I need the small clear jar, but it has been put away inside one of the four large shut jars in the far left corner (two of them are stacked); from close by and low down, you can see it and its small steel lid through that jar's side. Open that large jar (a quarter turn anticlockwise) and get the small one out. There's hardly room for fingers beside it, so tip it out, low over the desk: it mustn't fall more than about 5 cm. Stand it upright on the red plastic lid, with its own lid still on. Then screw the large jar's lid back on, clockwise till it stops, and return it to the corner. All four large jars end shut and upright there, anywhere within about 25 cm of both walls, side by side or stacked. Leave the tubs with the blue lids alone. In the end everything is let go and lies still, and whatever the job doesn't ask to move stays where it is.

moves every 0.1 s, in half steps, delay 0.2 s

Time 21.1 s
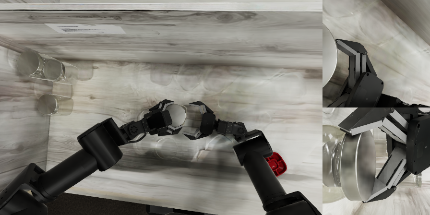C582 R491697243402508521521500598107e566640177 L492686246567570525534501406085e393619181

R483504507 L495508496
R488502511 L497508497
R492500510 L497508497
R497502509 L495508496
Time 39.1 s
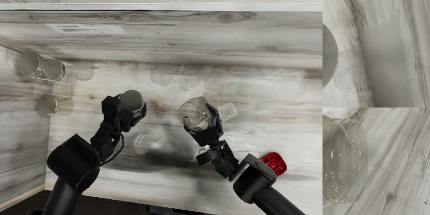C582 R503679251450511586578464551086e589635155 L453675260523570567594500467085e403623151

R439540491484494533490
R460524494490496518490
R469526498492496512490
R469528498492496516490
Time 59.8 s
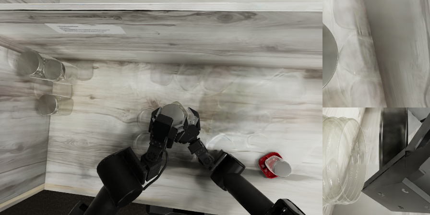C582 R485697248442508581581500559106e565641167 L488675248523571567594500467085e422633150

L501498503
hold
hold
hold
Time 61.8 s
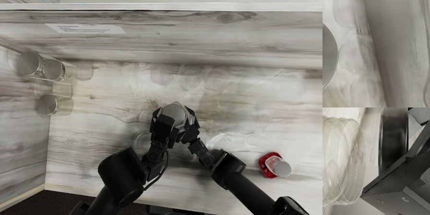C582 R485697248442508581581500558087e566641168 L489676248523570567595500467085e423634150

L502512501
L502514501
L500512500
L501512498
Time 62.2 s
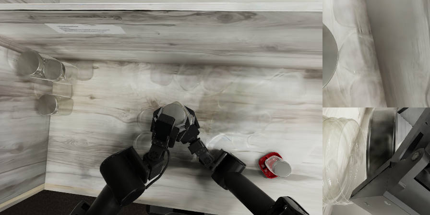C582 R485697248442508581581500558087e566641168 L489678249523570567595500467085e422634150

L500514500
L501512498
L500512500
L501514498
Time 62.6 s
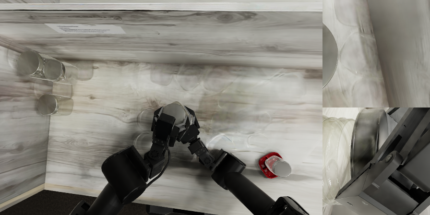C582 R485697248442508581581500558087e566641168 L489680249523570567595500468085e422634151

L501510498
L501510498
L501514498
L499512497
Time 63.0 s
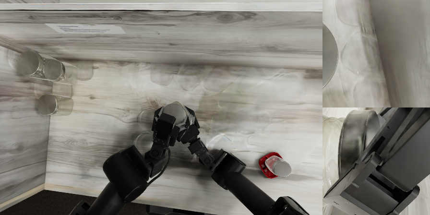C582 R485697248442508581581500558087e566641168 L489682249523570567595500467085e422634151

L499512497
L499514497
L499512497
L499512497
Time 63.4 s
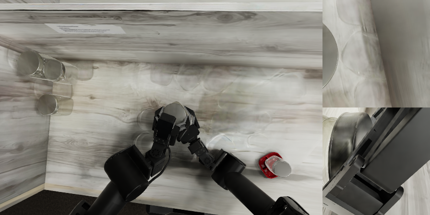C582 R485697248442508581581500558087e566641168 L489684249523570567595500467085e422634151

L501514498
L501512498
L499506497
L499504497
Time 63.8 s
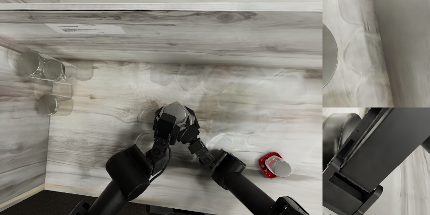C582 R485697249442508581581500558087e566641168 L489686249523570568595500467085e421634151

L499504497
L499504497
L499504497
L499504497
L499504497
hold
R498500499500494500490 L499504497499508502490
R498500499500488500490 L501504498499516502490
R497500497500480500490 L501504496499528502490
R495500496500474500490 L501504496499536502490
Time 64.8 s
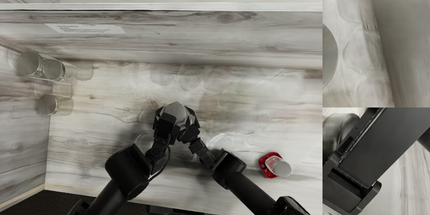C582 R486697249437508578578500563087e568641169 L490686249529570566592500460085e417632154

R495500496500472500490 L499504496499538502490
R495500496501472498490 L499504496499538502490
R495500496501470498490 L499504496499540502490
R495500496500470500490 L499504496501540503490
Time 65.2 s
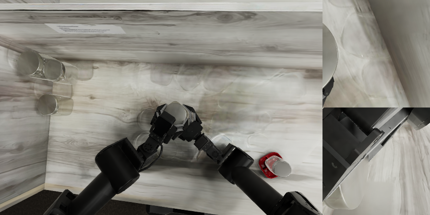C582 R485697248425508566566500575087e571640173 L491686249544570557580500439085e408629162

R497500497500472500490 L499504496501538504490
R497500497501472498490 L499504496499538504490
R497500497501470498490 L499504496499540502490
R497500497502470501490 L498504495501540503490
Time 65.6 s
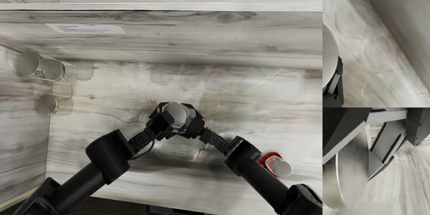C582 R484697247412508547547501588087e572639179 L492686247559570540556500417085e398624173

R496500499502474501490 L497504497501534503490
R496500501501478498490e489492537 L496504499499530502490
R498500499501482498490 L496504499499526502490
R497500497501484498490 L497504497499522502490
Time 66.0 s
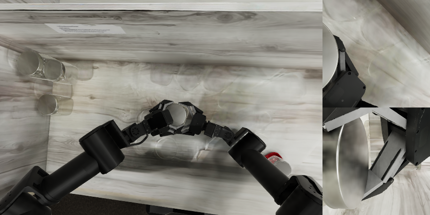C582 R484697246406508532532501595087e571638185 L492686247566570526537500407085e394620180

R498500499500488500490 L499504497499516502490
R498500499500490500490 L499504497499510502490
R498500499500494500490 L497502497
L497502497
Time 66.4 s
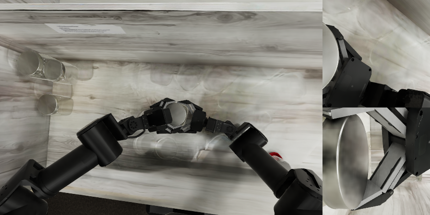C582 R484697246403508524524501597087e569637188 L492686247569570519526501403085e393618184

L499502496
L499502496
L499502496
L499502496
L499502496
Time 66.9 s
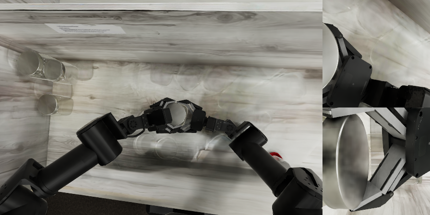C582 R484697246403508523523501597087e568637189 L492686247569570518525501403085e393618185

hold
R501500498500500500520
R501500498500500500521
R500500500500500500518
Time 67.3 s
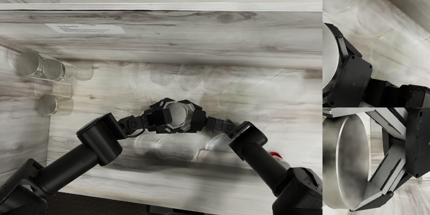C582 R484697246403508523523501597087e568637189 L492686246569571518525501403085e393618185

R500498500500500500506 L500500500
R527486495499500491500
R555476489496502482500
R550478486497500484500
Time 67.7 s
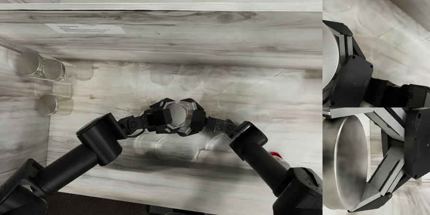C582 R487695246404513523523500597106e577635188 L492686246569571518524501403085e393618185

R543474479496498486500 L494474504500496500490
R552472480496498482500 L490448509500490500490
R547476487498500487500 L495448515505492498490
R519486494 L475468523505480498490
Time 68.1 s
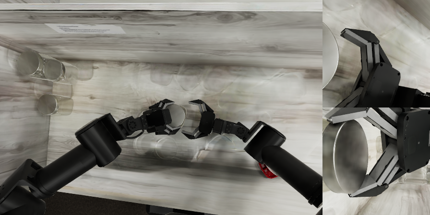C582 R496691243405524522523501597106e593631185 L490683246567572519528499404085e392617184

R501498496 L449484531503466499490
L435488534503460499490
L435492534501460498490
L436492533501462498490
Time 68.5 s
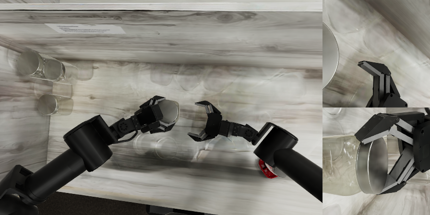C582 R498689243406525522523500597106e600628184 L480679252561571535550500413085e388613178

L435490534503460499490
L435490534503460499490
L436492533503460499490
L435490534503460499490e518518455
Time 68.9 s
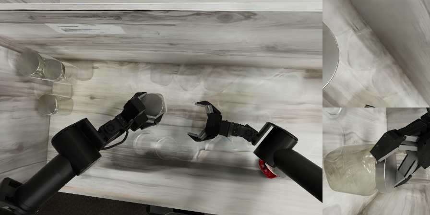C582 R498689243406525522523500597106e600628184 L468679258550571549569500428085e388612171

L436490533501460498490e524524455
L437488535501458496490
L436488537503458497490
L434490538503458499490
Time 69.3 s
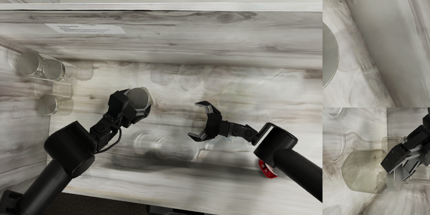C582 R498690243406525522523500597106e600628184 L455678263535571561587500450085e391615164

L432490538503460499490
L432488538505460498490
L432488538504458499490
L432490536503458499490
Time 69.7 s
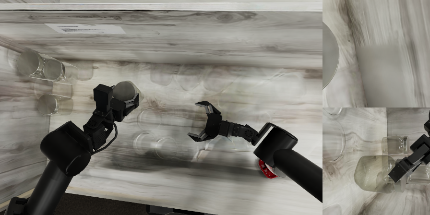C582 R498689243406525522523500597106e600628184 L441677270516571569597501476085e397621160

L432486542503458497490
L430486541505458498490
L430488541505458498490
L432494538503458499490
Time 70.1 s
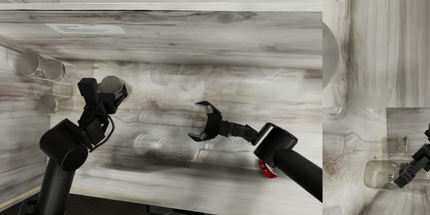C582 R498689243406525522523500597106e600628184 L427678275496571570600501505085e404627160

L431496539504458499490
L434496538505458498490
L432498538505458498490
L432500538505458498490
